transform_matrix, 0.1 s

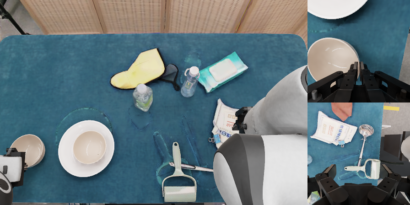R 326 -246 306, -4 -1 -100, -100 0 4, 85. L 307 407 79, 14 1 -99, -99 -3 -14, 5. Camera 226 -34 874, 36 0 -93, -2 -100 0
right matrix: 0.001 -0.999 -0.037 0.326 -1.000 -0.001 -0.011 -0.246 0.011 0.037 -0.999 0.306; gripper: 0.085
left matrix: 0.033 -0.990 0.137 0.307 -0.999 -0.031 0.011 0.407 -0.006 -0.138 -0.990 0.079; gripper: 0.005

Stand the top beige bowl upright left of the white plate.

left matrix: 0.016 -0.991 0.134 0.314 -1.000 -0.015 0.005 0.413 -0.003 -0.134 -0.991 0.073; gripper: 0.000
